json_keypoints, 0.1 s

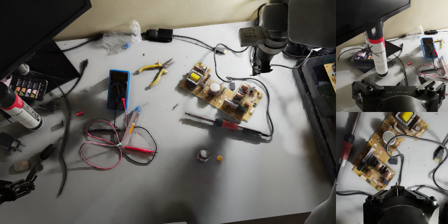R 517 -323 67, 1 -1 -100, 100 -3 1, 3. L 302 351 173, 79 -19 -59, -27 -96 -4, 102. Camera 88 -4 999, 34 -4 -94, -12 -99 0
{"right": {"points": [516.0, -321.9, 187.4, 505.5, -322.5, 67.3, 528.6, -323.1, 67.5]}, "left": {"points": [207.6, 374.1, 243.0, 285.8, 292.4, 170.2, 318.3, 409.6, 175.4]}}

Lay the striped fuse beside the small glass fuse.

{"right": {"points": [490.5, -295.3, 190.9, 480.6, -294.5, 70.9, 500.6, -296.0, 70.9]}}
